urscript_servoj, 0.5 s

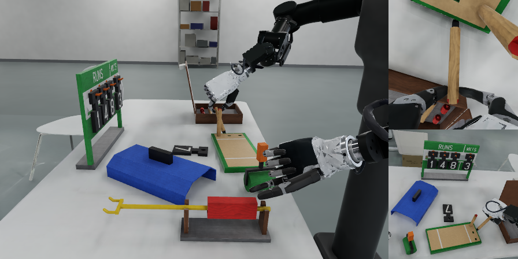R joints 67 -28 -7 90 -104 18 -38, 447 -153 72, 18 -25 -95, 83 56 1, 12, tips -1 110 195, -2 156 203, -11 117 143, -31 122 144, -48 130 145. L joints -34 70 -1 -97 -148 5 25, 355 354 83, 80 32 -52, 9 -90 -42, 67, tips 26 86 198, 27 178 208, 31 119 145, 49 121 142, 66 128 140. Camera 427 808 370, 10 -93 -36, -99 -11 1
servoj([1.1748, -0.4922, -0.1206, 1.5742, -1.8236, 0.3147, -0.6702]) # right
rq_move(223) # right
set_thumb([-0.001, 0.110, 0.195]) # right
set_index([-0.002, 0.156, 0.203]) # right
set_middle([-0.011, 0.117, 0.143]) # right
set_ring([-0.031, 0.122, 0.144]) # right
set_little([-0.048, 0.130, 0.145]) # right
servoj([-0.5880, 1.2146, -0.0244, -1.7006, -2.5815, 0.0845, 0.4406]) # left
rq_move(76) # left
set_thumb([0.026, 0.086, 0.198]) # left
set_index([0.027, 0.178, 0.208]) # left
set_middle([0.031, 0.119, 0.145]) # left
set_ring([0.049, 0.121, 0.142]) # left
set_little([0.066, 0.128, 0.140]) # left

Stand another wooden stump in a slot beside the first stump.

servoj([1.0519, -0.5893, 0.0674, 1.6682, -1.7001, 0.2205, -0.6643]) # right
rq_move(250) # right
set_thumb([-0.001, 0.109, 0.196]) # right
rq_move(63) # left
